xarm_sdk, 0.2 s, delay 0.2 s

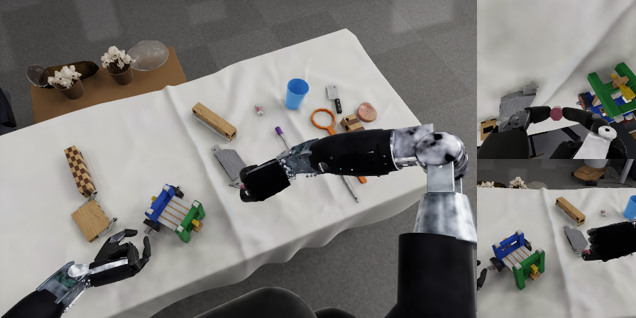R 366 -132 66, 38 56 -74, -53 79 32, 13, tips 27 24 142, 16 59 139, 2 26 75, -14 30 76, -32 34 79. L 358 134 50, 61 -72 -34, -77 -64 -3, 21, tips -15 26 140, -5 71 136, 6 33 70, 22 35 69, 39 39 69. Camera 125 -7 764, 41 -18 -89, -39 -92 1
right.set_servo_cartesian([365.9, -131.9, 66.0, 156.4, 36.6, -160.8])
right.set_gripper_position(109)
right.move_thumb(27.4, 24.2, 141.5)
right.move_index(15.9, 59.4, 139.4)
right.move_middle(1.8, 26.4, 74.6)
right.move_ring(-14.4, 29.7, 76.1)
right.move_little(-31.7, 33.5, 78.7)
left.set_servo_cartesian([357.7, 134.1, 49.8, -175.5, -70.1, -54.6])
left.set_gripper_position(168)
left.move_thumb(-15.4, 26.1, 139.6)
left.move_index(-5.1, 70.7, 135.6)
left.move_middle(5.7, 33.0, 69.5)
left.move_ring(22.1, 34.6, 68.6)
left.move_little(38.7, 38.8, 69.5)

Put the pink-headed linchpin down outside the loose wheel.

right.set_servo_cartesian([389.6, -87.7, 82.1, 155.6, 12.8, -183.1])
right.set_gripper_position(0)
right.move_thumb(27.4, 24.0, 141.6)
right.move_index(16.0, 59.5, 139.4)
left.set_servo_cartesian([357.8, 134.1, 49.5, -175.3, -70.1, -54.7])
left.set_gripper_position(210)
left.move_thumb(-15.3, 26.8, 139.4)
left.move_index(-5.1, 70.5, 135.5)
